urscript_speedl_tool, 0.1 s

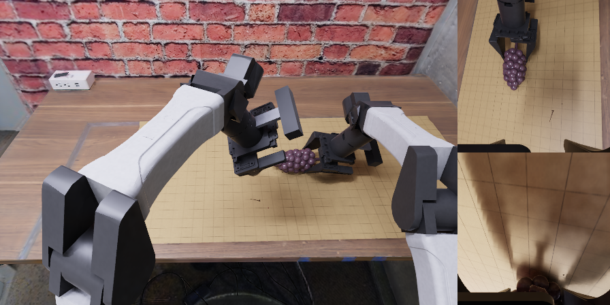R 212 615 556, -33 91 27, 2 29 -96, 61. L 42 472 437, 50 82 29, 10 28 -95, 74. Camera 641, -1 72 69, 100 1 0

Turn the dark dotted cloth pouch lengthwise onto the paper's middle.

speedl(in_tool([0.011, 0.007, 0.013, -0.03, -0.02, 0.02]), a=5) # right
rq_move(165) # right
speedl(in_tool([0.000, 0.000, 0.000, 0.00, 0.00, 0.00]), a=5) # left
rq_move(0) # left
